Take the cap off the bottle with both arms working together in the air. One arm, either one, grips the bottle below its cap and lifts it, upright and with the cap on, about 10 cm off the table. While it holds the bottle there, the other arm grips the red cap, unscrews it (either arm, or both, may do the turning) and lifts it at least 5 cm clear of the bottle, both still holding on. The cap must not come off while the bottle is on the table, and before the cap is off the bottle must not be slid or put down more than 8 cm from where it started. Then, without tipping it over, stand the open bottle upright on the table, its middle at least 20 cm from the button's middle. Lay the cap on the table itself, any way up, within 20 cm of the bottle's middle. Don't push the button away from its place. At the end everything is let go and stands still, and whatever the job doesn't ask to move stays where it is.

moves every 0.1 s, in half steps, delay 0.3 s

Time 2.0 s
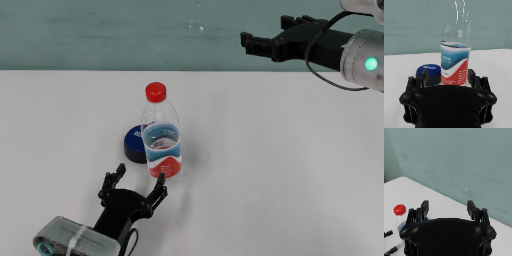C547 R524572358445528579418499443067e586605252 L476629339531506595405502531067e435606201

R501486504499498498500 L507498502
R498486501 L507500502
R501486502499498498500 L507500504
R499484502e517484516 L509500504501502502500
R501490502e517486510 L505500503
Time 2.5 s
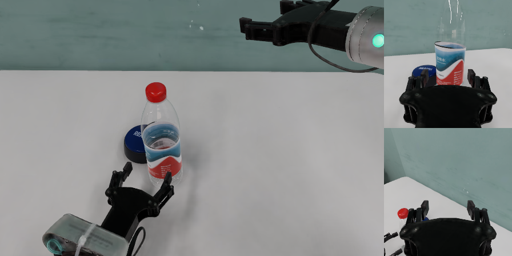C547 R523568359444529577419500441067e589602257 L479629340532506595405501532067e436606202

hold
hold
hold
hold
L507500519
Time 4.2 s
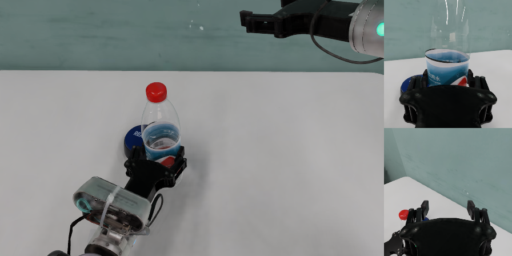C547 R523566359443529577420500441067e591600259 L484629353532506594405500532059e439609216

L502500499500500500460
L502500499500500500460
L502484499
L502466499
L506430492
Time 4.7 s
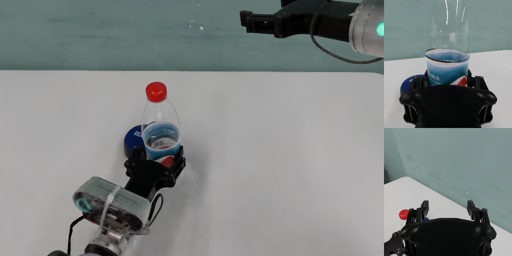C547 R523566359443529577420500441067e591600259 L484629353532506594405500532055e439609215

L513400486
L520392480505500497490
L523398475
L519420478e490498492
L515438486e489498499
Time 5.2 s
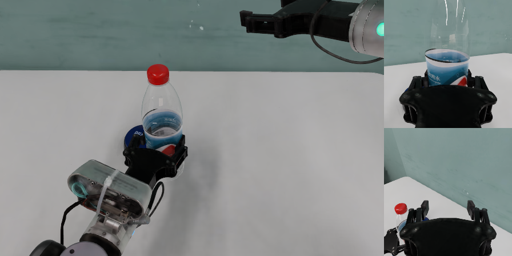C547 R523566359443529577420500441067e591600259 L486617351532509594405500532055e438608213

L507466494
L504478499
L500488500
L500488500
L500488500
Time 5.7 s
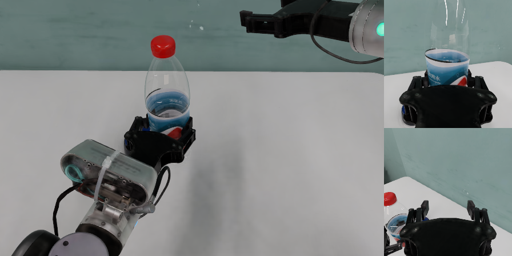C547 R523566359443529577420500441067e591600259 L489605347532508594405500532055e436608212

L500488500
L500488500
L501490502
L501494502
L500496500
L500496500
L501496502
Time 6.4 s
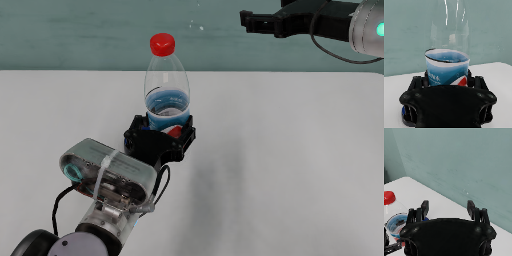C547 R523566359443529577420500441067e590601259 L489603347532507594405500532055e436608212

L501496502
L500496500
L500496500
L501496502
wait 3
R487500489
R474500478
R451500463
R441502458e474512496
R444502459e483508498
R443504463
R436504463
R439504464
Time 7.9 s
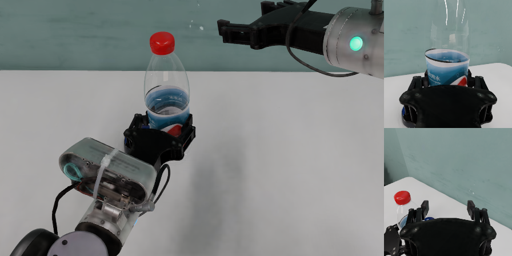C547 R514566353444529578419500441067e585603258 L489603347532507594405500532055e436608212

R435506474e472502505
R429510483e474498511
R441508489
R452510504500496500491
R456512520500498500491
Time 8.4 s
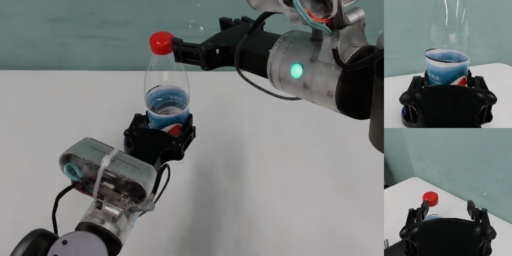C547 R500567346444529578419500441067e577605258 L489603347532507594405500532055e436608212

R466514519498500499481
R479508514498500501485e514484523
R492502508500500500460e524484519
R502502506501500498460
R500498500502498499465
